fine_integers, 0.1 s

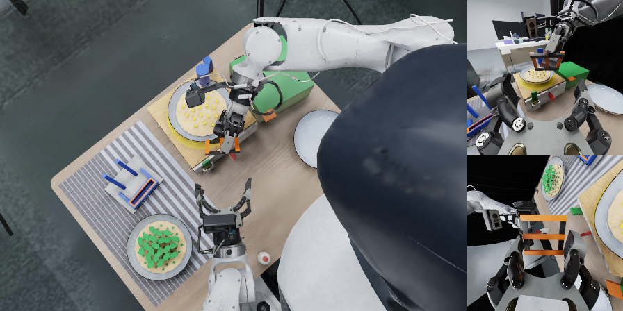R 355 14 226, -36 77 -53, 49 -33 -81, 83. L 291 70 221, 81 -57 13, -58 -82 0, 111. Camera 176 135 1134, 15 -13 -98, -65 -76 0
35518,1408,22649,-19824,-7780,803,8263,29082,6950,22139,17369,-5463,19709,11069

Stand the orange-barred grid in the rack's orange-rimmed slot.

35156,2029,22470,-19770,-7812,790,4154,29054,6938,22141,17370,-5441,19721,11205
